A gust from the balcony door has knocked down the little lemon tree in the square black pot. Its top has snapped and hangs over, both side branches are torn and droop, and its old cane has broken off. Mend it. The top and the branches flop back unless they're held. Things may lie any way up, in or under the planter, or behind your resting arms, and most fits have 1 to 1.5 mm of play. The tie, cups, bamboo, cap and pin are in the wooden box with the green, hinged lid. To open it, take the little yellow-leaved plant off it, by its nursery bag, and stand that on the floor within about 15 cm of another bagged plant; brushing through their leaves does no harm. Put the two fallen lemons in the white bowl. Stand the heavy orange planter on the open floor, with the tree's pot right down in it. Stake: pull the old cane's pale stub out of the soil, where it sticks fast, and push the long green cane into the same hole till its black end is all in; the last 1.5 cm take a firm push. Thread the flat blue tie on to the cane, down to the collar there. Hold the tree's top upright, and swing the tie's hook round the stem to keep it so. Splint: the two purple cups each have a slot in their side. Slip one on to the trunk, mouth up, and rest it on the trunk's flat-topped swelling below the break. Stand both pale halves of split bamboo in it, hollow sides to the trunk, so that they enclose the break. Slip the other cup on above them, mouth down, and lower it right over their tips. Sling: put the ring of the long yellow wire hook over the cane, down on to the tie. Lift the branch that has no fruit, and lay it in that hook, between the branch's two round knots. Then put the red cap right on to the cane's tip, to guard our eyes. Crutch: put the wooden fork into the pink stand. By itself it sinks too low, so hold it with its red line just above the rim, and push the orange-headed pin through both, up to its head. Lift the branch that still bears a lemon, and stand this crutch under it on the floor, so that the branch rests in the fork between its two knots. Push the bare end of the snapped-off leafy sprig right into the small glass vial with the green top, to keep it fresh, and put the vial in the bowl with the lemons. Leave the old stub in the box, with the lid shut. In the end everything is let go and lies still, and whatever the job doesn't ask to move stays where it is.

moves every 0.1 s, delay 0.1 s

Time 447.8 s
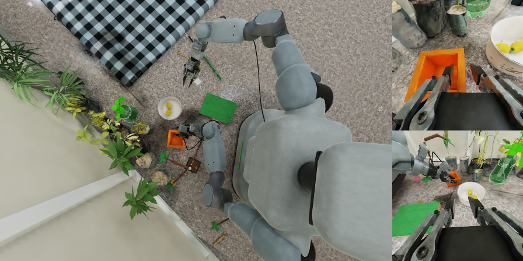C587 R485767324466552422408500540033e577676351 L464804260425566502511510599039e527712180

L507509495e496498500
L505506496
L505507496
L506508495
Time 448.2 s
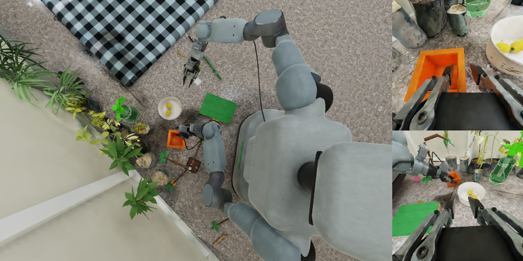C587 R485767324466552422408500540033e577676351 L464804260425566502511510599039e527712180

L507509495e497499499
L506508495
L505508496
L506508496
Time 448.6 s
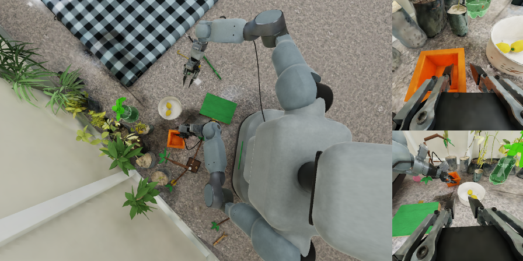C587 R485767324466552422408500540033e577676351 L464804260425566502511510599039e529712180

L506508495
L506508495
L506508495
L506508495
L516492498500500499500
L525476501500500500500
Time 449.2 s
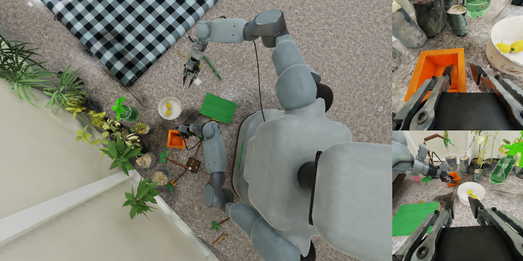C587 R485767324466552422408500540033e577676351 L464803260424565501510510599039e529713179

L530478502
L528487499
L521494491500501496500
L517496488500501494500e510505480
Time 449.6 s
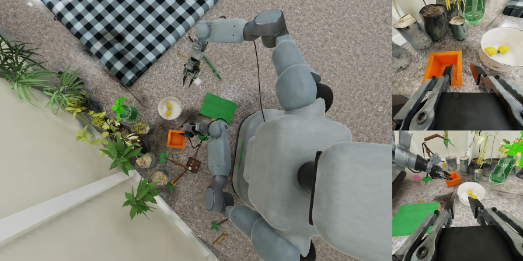C587 R485767324466552422408500540033e577676351 L472793261424565502511509599039e529713174

L517486475500500489500e508503463
L522476465501500484500
L520468463502500483500
L520465466502501483500
